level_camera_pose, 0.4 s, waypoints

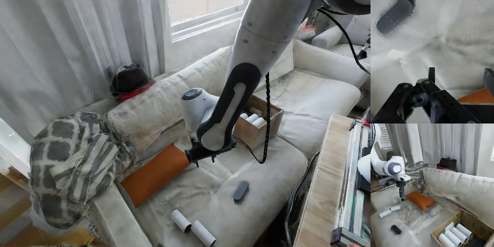R 46 662 432, 14 99 -8, -97 11 -23, 65. Camera 1071, -4 70 71, 100 6 0
R512665358514599492403511477065

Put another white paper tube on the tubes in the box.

R489685329502600491418497443066
